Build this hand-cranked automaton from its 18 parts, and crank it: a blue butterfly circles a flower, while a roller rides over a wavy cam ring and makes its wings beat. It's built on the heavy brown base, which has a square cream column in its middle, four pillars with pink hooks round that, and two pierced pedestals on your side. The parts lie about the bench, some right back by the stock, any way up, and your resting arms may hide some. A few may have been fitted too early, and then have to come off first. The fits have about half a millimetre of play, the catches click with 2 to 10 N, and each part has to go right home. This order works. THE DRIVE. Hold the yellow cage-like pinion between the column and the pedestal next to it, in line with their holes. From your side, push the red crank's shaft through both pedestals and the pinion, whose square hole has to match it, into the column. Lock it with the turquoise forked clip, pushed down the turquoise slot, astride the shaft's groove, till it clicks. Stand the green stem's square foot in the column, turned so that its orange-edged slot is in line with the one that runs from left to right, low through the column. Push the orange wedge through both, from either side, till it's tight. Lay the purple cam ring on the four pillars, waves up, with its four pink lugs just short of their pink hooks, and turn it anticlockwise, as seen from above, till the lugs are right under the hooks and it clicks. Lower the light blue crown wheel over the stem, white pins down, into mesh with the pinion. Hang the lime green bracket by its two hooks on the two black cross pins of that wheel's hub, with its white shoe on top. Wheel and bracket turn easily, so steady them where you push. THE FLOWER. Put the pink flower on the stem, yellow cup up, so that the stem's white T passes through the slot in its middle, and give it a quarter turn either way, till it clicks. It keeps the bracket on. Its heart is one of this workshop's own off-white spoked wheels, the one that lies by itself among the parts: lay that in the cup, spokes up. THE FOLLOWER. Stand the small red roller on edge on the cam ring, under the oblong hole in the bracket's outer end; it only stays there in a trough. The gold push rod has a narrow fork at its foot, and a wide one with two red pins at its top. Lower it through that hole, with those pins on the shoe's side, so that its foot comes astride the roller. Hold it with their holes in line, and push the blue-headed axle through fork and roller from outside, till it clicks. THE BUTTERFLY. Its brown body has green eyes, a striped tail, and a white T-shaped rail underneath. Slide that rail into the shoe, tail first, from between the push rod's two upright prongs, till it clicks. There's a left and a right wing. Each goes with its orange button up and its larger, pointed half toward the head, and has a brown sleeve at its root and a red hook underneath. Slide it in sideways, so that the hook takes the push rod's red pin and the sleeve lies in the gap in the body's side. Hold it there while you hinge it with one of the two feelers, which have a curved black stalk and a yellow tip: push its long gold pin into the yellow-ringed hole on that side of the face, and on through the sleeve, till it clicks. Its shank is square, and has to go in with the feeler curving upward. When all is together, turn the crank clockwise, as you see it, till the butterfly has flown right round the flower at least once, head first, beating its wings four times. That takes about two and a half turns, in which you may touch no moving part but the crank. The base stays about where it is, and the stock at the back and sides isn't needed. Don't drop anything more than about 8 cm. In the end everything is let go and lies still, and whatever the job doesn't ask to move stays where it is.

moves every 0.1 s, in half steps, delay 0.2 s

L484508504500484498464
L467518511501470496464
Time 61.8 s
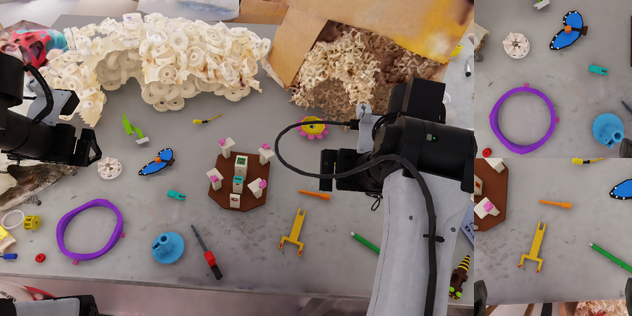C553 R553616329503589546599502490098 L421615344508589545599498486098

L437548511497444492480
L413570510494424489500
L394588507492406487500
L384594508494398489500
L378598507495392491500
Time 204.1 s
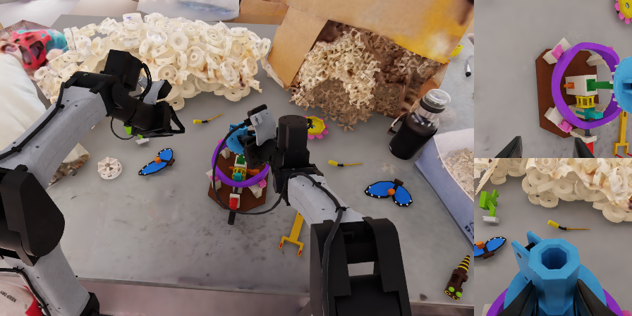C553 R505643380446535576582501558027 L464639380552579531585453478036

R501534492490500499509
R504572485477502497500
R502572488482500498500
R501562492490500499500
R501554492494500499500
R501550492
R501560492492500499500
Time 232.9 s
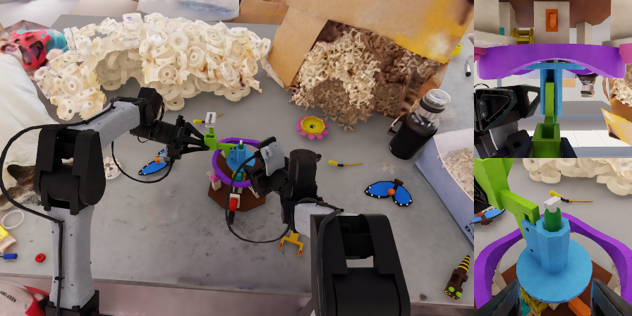C553 R511660371444534576581501559050 L482656382594533491511498599018

L498496498
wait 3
L505494503502502500490
L510492511506502499490
L512502511504502501490
L512512511502502502490
L508530511501502506490
L502546512497500510490
L497560510496500513490
L495572511494498513490
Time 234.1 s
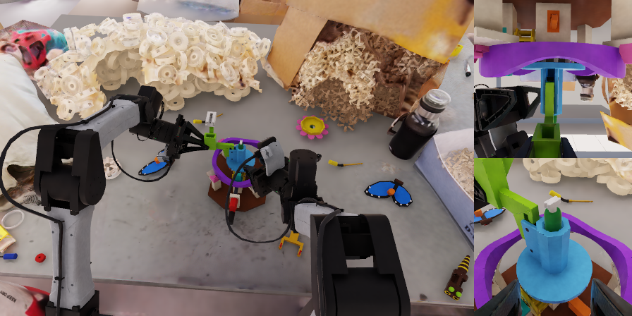C553 R511660371444534576581501559050 L482655382593536491510499599018

L497568508493500509490
L501562508493500507490
L505544507494502499490
L509528505495502493490
L507528505495502493490
L509530505495502495490
L509530505495502495490
L509530505497502494490
L509530505495502493490
L509530505495502495490
L507528505497502494490
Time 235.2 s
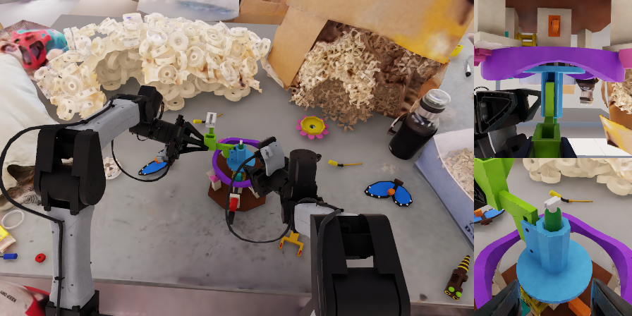C553 R511660371444534576581501559050 L481656382592537491510500599018

L505526505
L503522506
L501520504
L501520504501500508490
L500518502501500508490
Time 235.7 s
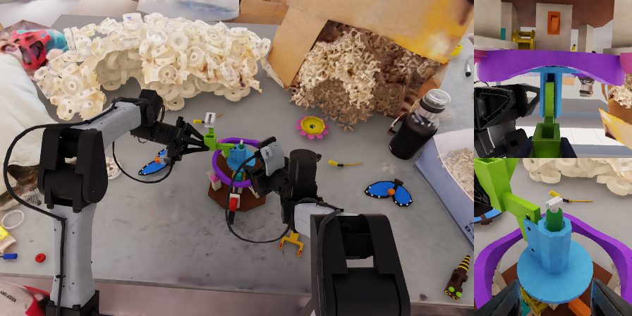C553 R511660371444534576581501559050 L482657383595531489511502599018

L500516502501500508490
L498514502501500508490
L494510503501498506490
L494510503501498506490
L482536504498498514490
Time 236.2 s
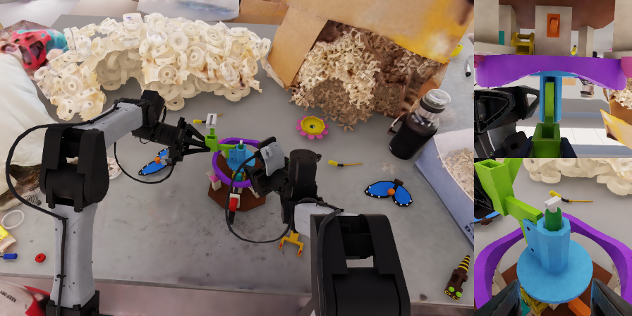C553 R511660371444534576581501559050 L483658383594531489511501599018

L468564504497496521490
L476552501496496529490
L487540494493498535490
L484548498493498523490
L474558504495496511490
L480552499495498519490
L486550490494500533490
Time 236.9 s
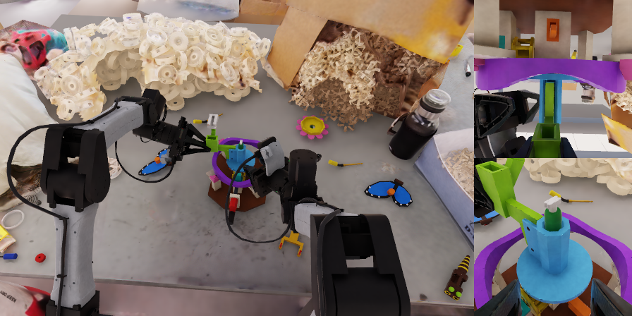C553 R511660371444534576581501559050 L483658383593534489512501599018

L483566494494498527490
L472582502494496515490
L473580496489496522490
L478576489486498530490
L491548491491500519490
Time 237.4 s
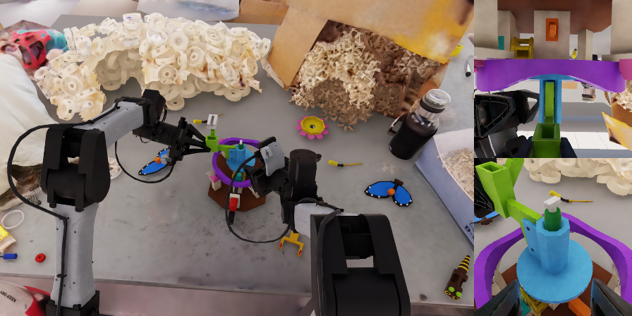C553 R511660371444534576581501559050 L483659383594533489512500599018

L499522496497500506490
L500514498497500505490
L504508497498500502490
L502508498
L502508498
L502508498
L502508498
L502508498
L502508498
L502508498
L502508498
L500490500501500496490
L501470504505500491490
L498488502501500496490
L498506500500500502490
L498504500
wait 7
R500500498500500500540 L498502502500500500525
R500500500500500500540 L498502502500500500525
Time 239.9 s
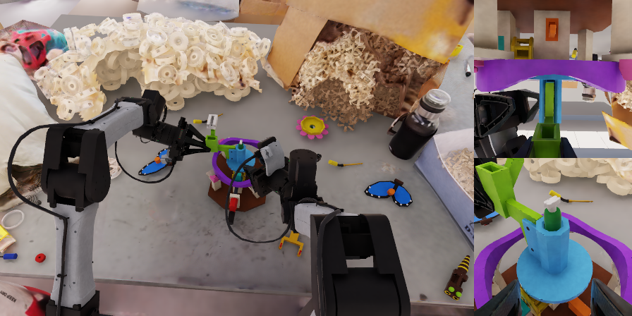C553 R511660371444534576581501559050 L483659383594533488512500599018

R500500498500500500528 L498498502500500498518
R500500498500500500508 L502476500503500492500
L502466500505500489500
L502466500505500489500
L502466500503500492500
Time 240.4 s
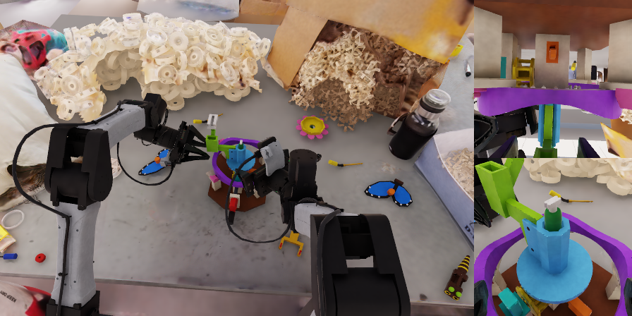C553 R511660371444534576581501559097 L482664383592538488512502599041

L502470498503500492500
R523512509486516500500 L491466493501500494500
R547526518474530500500 L480462489499502494500
R590534536457554498500 L462464487
R624534552449570497500 L445468493496500499500
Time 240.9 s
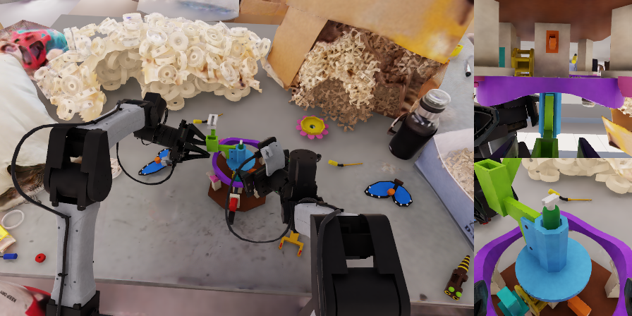C553 R512661371446537576582502557097 L483661383593534488513501599041

R650530566443584496500 L441476508498498500500
R663538566439590494500 L446492516501498504500
R658544565440588492500 L467510509
R650546562444584492500 L484528500490502503500
R629550569453570492500 L493536495486502504500
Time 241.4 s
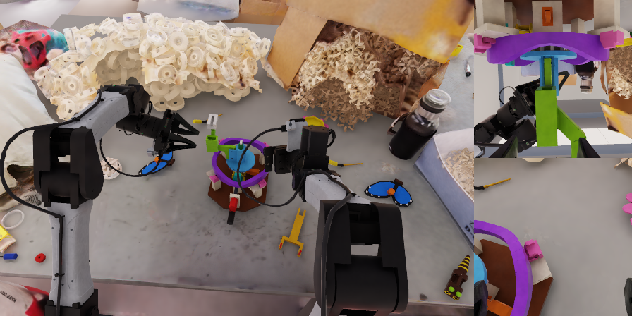C553 R535661386482557580598509516097 L474651385594533491511495599041

R611554576460558491500 L496534499488502504500
R588560579467544492500 L496530501491502505500
R571562579473536494500 L496528503493500505500
R556554569479528495500 L496526501493500505500
R547546562483524496500 L496520499495500505500
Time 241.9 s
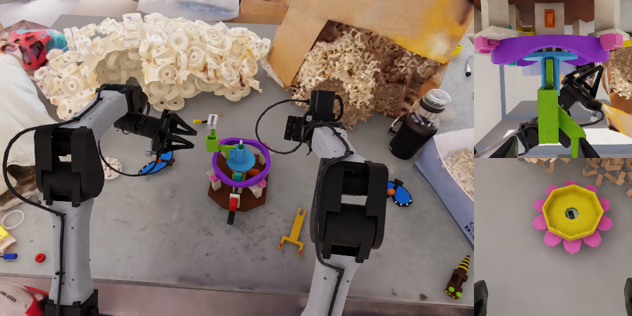C553 R556667406512572568597504478097 L473653384594533489512496599041

R534530542488514498500 L496516499494500503500
R522516531494508499500 L498510500
R513514508494504499500 L498504500
R508512501494504499500
R508514497494504499500 L498496502
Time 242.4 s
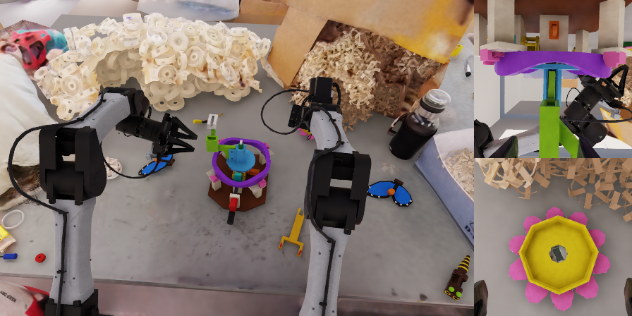C553 R562672420519574564595501470097 L472656384593533488513501599041

R508514497494504499500 L498494502
R508514499496504499500 L500494502
R508514499 L500496500
R506514499
R504508497
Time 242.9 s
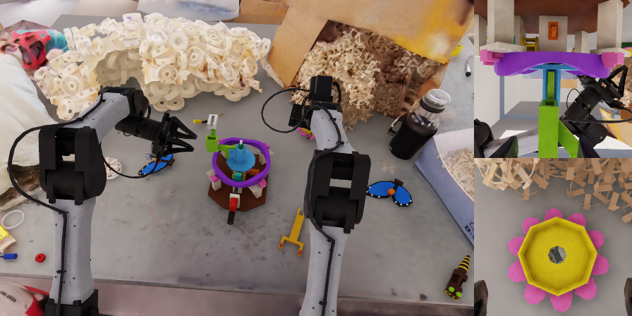C553 R562672420520575563595501469097 L472656384593534488512500599041

hold
R502496502
R500496502
R500496502
hold
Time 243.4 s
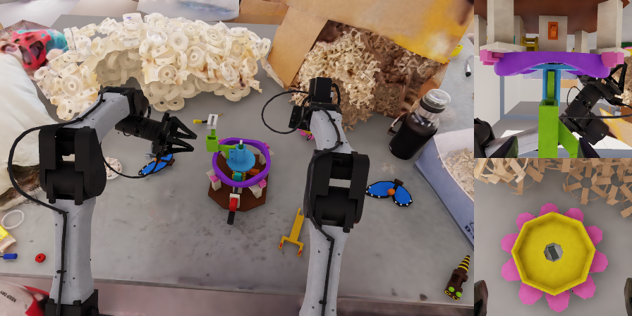C553 R563674419521576561595500468097 L472656384593534488512500599041

hold
R501512508498498502500
R504524516
R505534522
R502538518
R500534514496496503500
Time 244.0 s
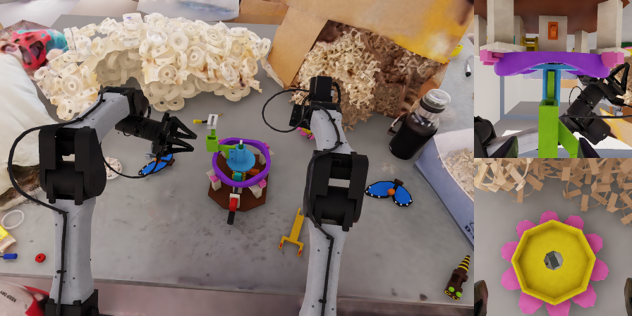C553 R564675422521575562595500467097 L472656384593534488513500599041

R498524512496496503500
R497514508
R497512508
R499514508
R501518510500498502500
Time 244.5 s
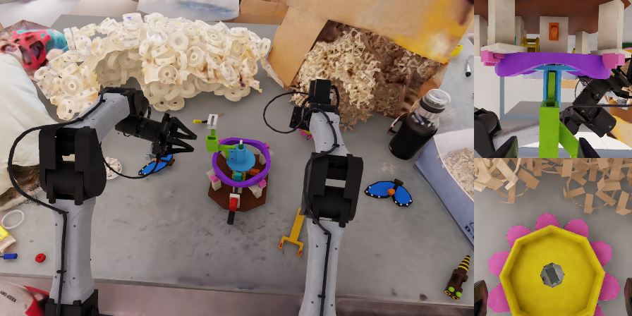C553 R565680425521576561594500467097 L472656384593534488513501599041

R501520508
R499516504
R497508505
R495502505
R494500503
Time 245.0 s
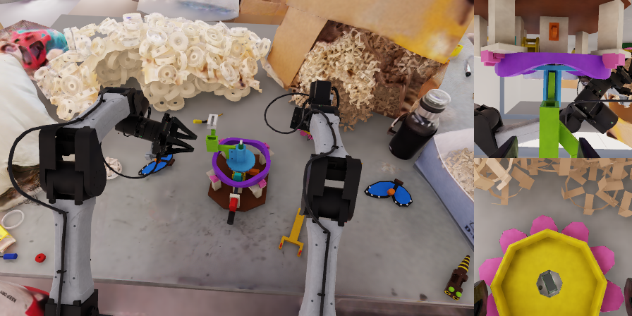C553 R566682426522576561594500466097 L472656384593534488513501599041

R494500503
R494502503
R494502503
R496502501
R496504499
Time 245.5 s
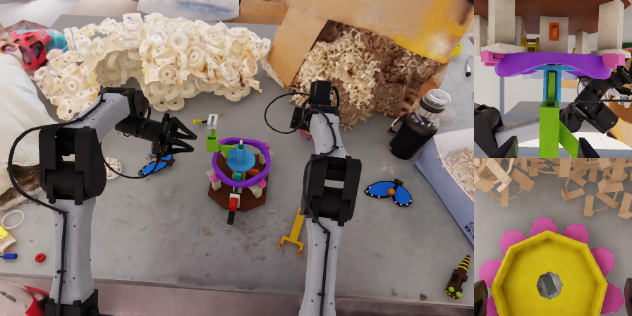C553 R566682426522576561594500467097 L472656384593534488513501599041

R498504498
R498504498
hold
hold
hold
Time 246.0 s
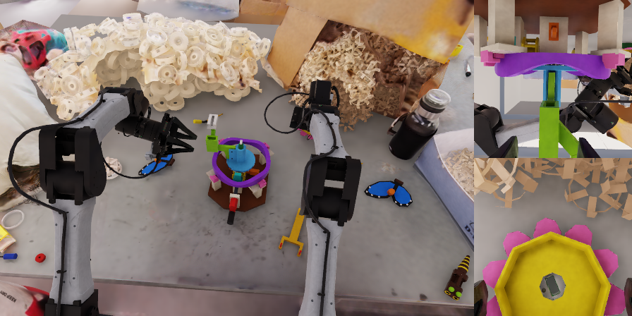C553 R565682426521576562594501467097 L472656384593534488513500599041

hold
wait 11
R500496502500500500491
R500496502500500500491
R500496502500500500482
R500496502500500500482
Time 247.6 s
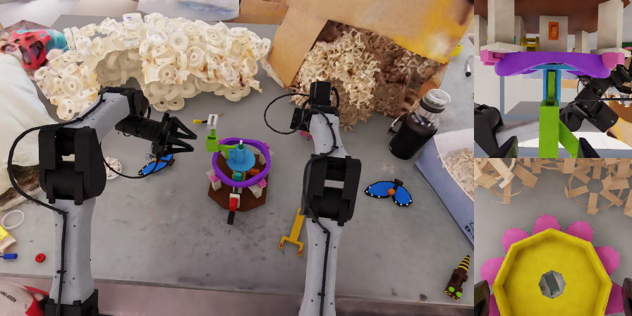C553 R565683426521576561595501467091 L472656384593534488513500599041

R500498502500500500482
R500496502500500500482
R500498502502500500491
R500498502502500500491
R500498502502500500491
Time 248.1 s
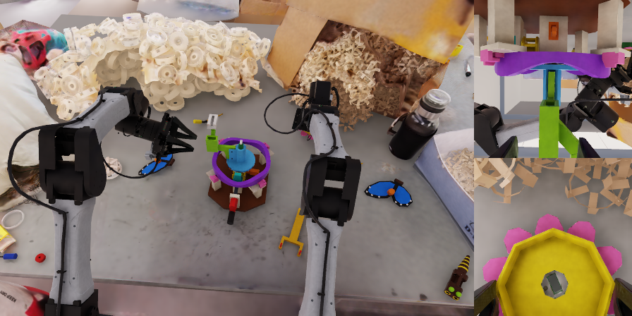C553 R565683426520577561595501468081 L472656384593534488513500599041

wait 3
R500490498500500500490
R499486494498500500490
R488462486496504501490
R477436477496508501490
R453408454496514503490
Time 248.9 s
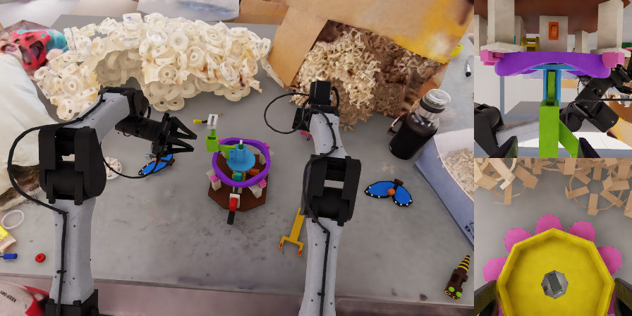C553 R565683426520577561595501468081 L472656384593534488513500599041

R430380433496520503490
R403356414498522502490
R391342412502524502490
R394350402502526500490
R402370392498528500490
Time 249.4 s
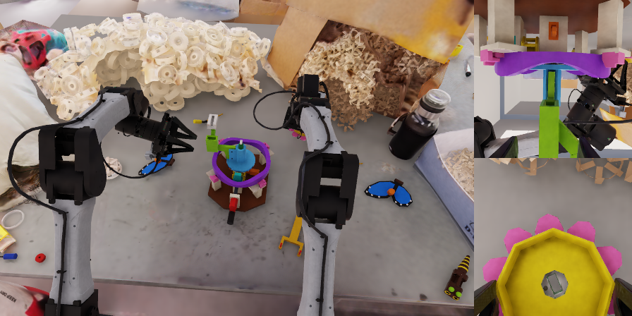C553 R554672417522581555593500463081 L472656384593534488513500599041

R411386385496528499490
R415392382495530497490
R415392382499530494490
R413388385503530494490
R410398391509528493490
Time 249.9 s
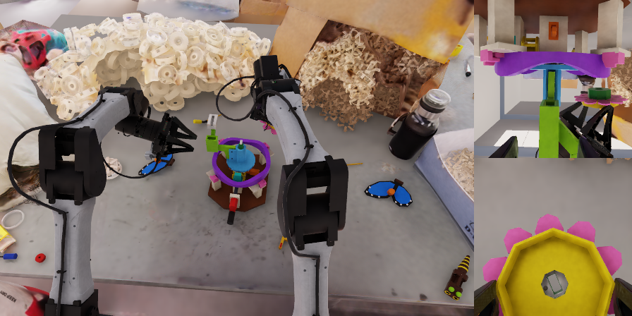C553 R529650401526580554589501455081 L472656384593534488513500599041

R411404399515526494490
R428430417520522495490
R445452437520518499490
R482478460516514498490
R507496477512512496490
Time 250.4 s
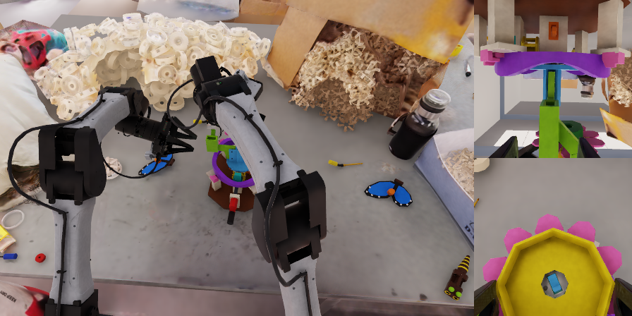C553 R503639385529578555587502451081 L472656384593534488513500599041

R514502486506508497490
R518496485501506496490
R518488483502506498490
R518488483501506496490
R516488482499506496490
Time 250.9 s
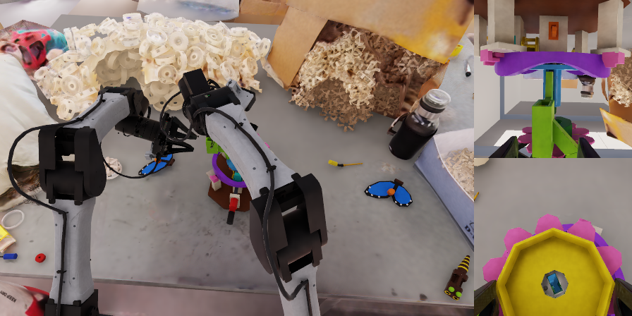C553 R501642382531577556586502449081 L472656384593534488513500599041

R516488484499506496490
R516488484499506496490
R516488484499506496490
R516488484499504496490
R514488486
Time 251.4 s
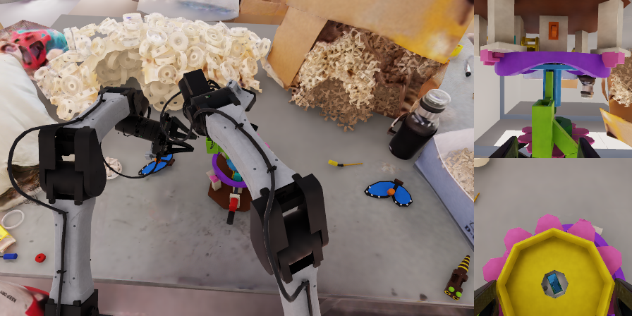C553 R502642382531576556585503448081 L472656384593534488513500599041

R511488488
R505488495
R504490501
R503492504
R501496504
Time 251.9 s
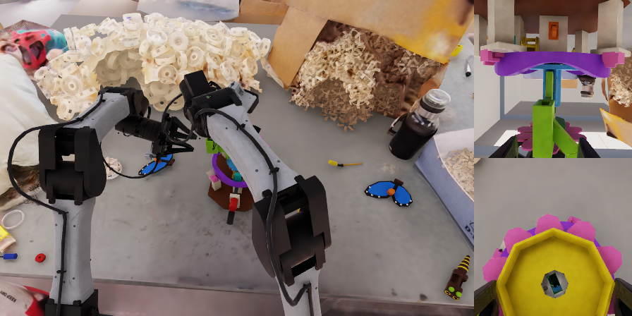C553 R503641379534577555585501447081 L472656384593534488513500599041

R498498502
R496498503
R496498503
R499498504
R499498504
R499498504
R498498502
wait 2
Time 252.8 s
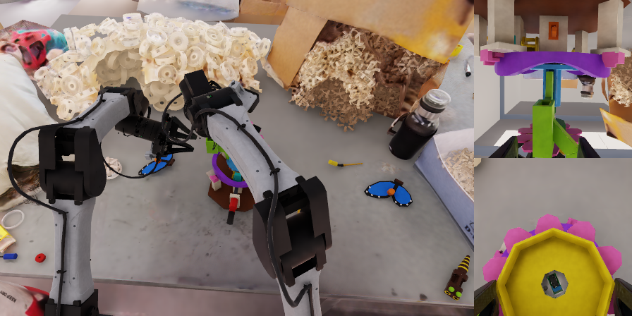C553 R504641379534576555585501447081 L472656384593534488513500599041

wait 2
R500506502
R500510502498500498490
R500514502
R500516502
R500516502
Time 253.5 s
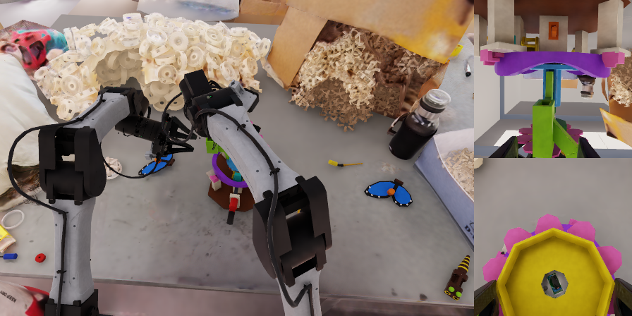C553 R503641380534576556585502447081 L472656384593534488513500599041

R500516500
R500514500
R500512500
R500510500
R500510500
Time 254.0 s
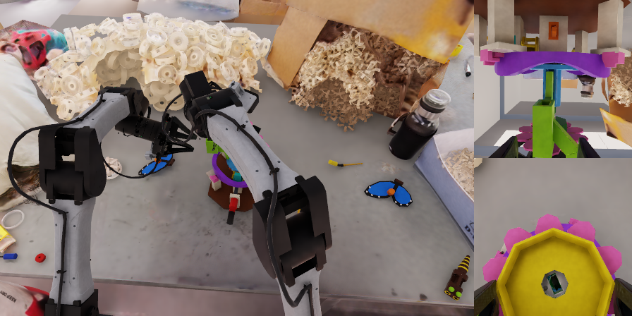C553 R503641380534576556585502447081 L472656384593534488513500599041

R500510500
R500508500
R500508502
R500506502
R500506502
R498506500
R500506500
R500506502
R500506502
R498506500
R498506500
R500506500
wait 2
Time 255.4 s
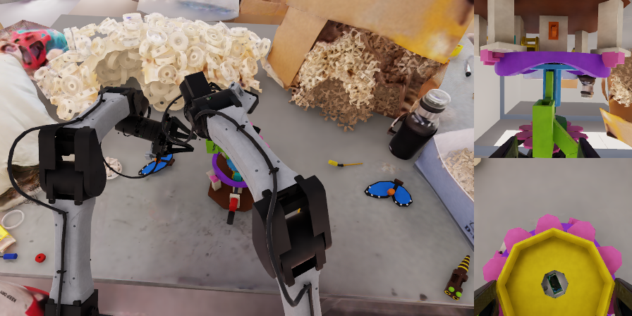C553 R503642380534576555585501447081 L472656384593534488513500599041

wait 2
R496516499494500503490
R492528499493498505490
R492534497493498505490
R492534497497498506490
R494530497497498506490
R493526495499498506490
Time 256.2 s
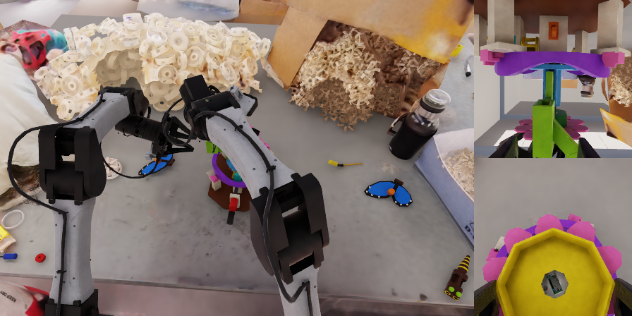C553 R503645380535577554585499447081 L472656384593534488513500599041

R497510494501498504490
R501504496503500504490
R500504498
R500504498
R499504496
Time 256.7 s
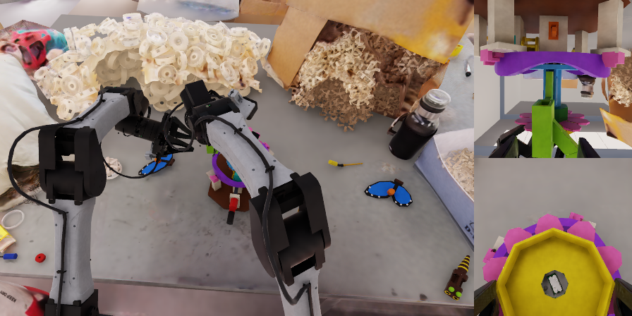C553 R503647380535576555585500447081 L472656384593534488513500599041

R499504496
R499504496
R500504498
R500504498
R500504498
R500504498
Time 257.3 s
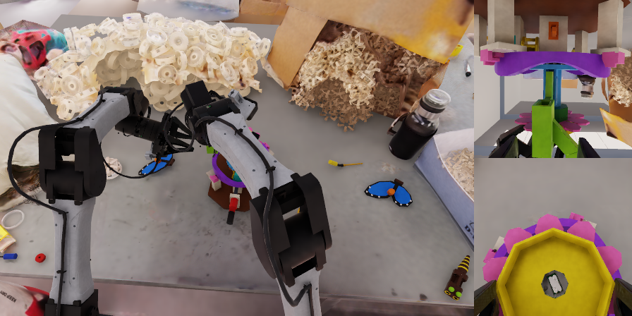C553 R503647380535576555585500447081 L472656384593534488513500599041

R500504498
R500504498
R500504498
R500504498
R500504498
R500504498
R500504498
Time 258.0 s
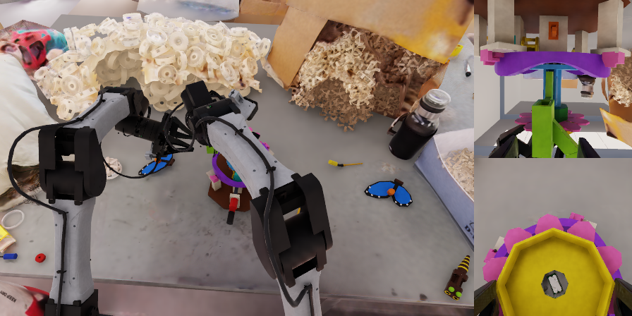C553 R504647380534576555585501447081 L472656384593534488513500599041

R500504498
R500504498
R489492506500478500490
R479480511504456499490
R479482511504436499490
R477482509504424497490
R477486507504420497490
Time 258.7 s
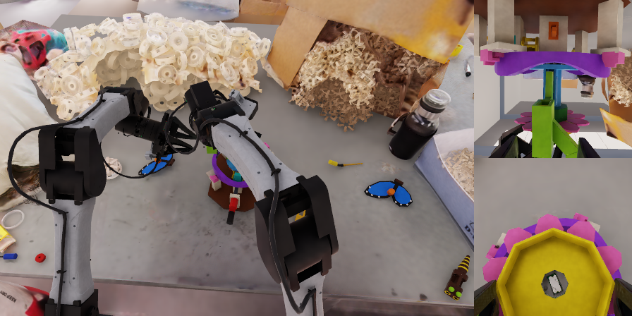C553 R504647380528576558589501455081 L472656384593534488513500599041

R476488505503420495490
R476490501503418495490
R475494497503418495490
R477494493503418495490
R479496491503418495490
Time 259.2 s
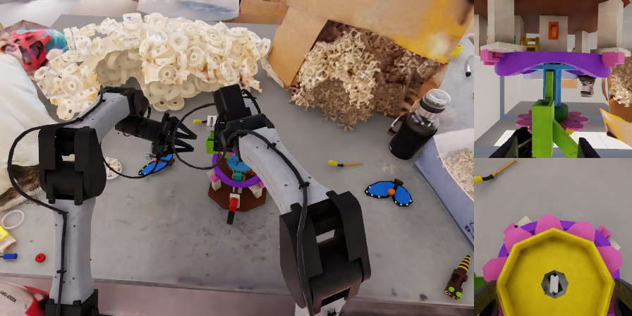C553 R504647380504577564600502491081 L472656384593534488513500599041

R480500485501418496490
R481506478497418494490
R483506476497420494490
R485508476497420494490
R485506476495420497490
